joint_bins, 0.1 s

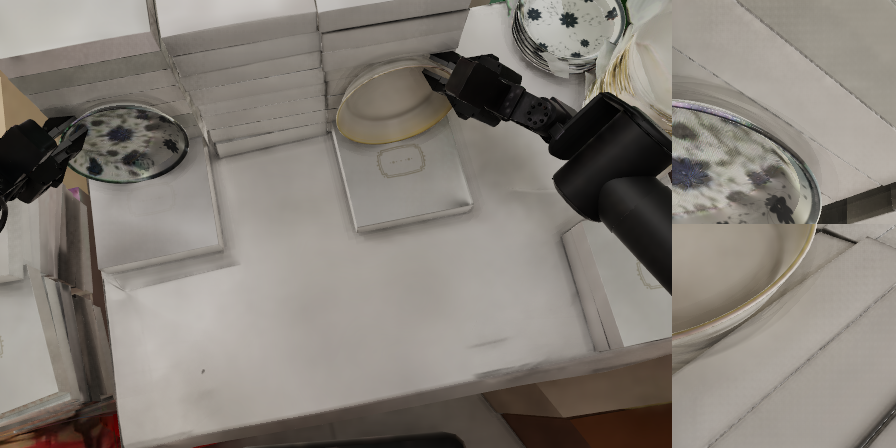R joints -58 -41 67 -72 -26 10 19, 670 -170 195, 69 52 -50, 72 -48 50, 15. L joints -32 53 -31 -79 14 13 -32, 616 360 187, 74 -37 -56, -65 -61 -45, 14. Camera 221 14 987, 28 -2 -96, -8 -100 0

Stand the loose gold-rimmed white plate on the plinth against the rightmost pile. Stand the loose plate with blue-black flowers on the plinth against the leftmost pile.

128 128 128 128 128 128 128 40 129 128 128 128 128 128 128 40
